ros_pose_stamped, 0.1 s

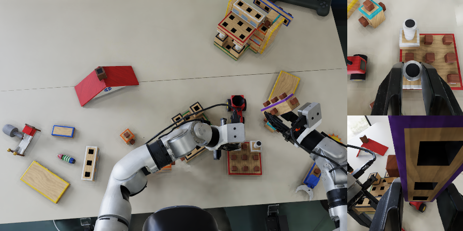R 316 -256 174, 77 58 -27, 53 -81 -25, 31. L 265 -179 70, -5 -75 -66, -100 8 -2, 18. Camera 69 12 950, 31 -2 -95, -8 -100 0
right_pose: {position: {x: 0.3162, y: -0.2557, z: 0.1736}, orientation: {x: -0.780, y: -0.154, z: -0.545, w: 0.266}}
right_gripper: {position: 0.0313}
left_pose: {position: {x: 0.2648, y: -0.1785, z: 0.0696}, orientation: {x: 0.614, y: -0.674, z: 0.284, w: 0.296}}
left_gripper: {position: 0.0175}

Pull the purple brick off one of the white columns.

right_pose: {position: {x: 0.3161, y: -0.2558, z: 0.1735}, orientation: {x: -0.781, y: -0.155, z: -0.544, w: 0.266}}
right_gripper: {position: 0.0175}
left_pose: {position: {x: 0.2663, y: -0.1779, z: 0.0662}, orientation: {x: 0.620, y: -0.668, z: 0.283, w: 0.299}}
left_gripper: {position: 0.0037}
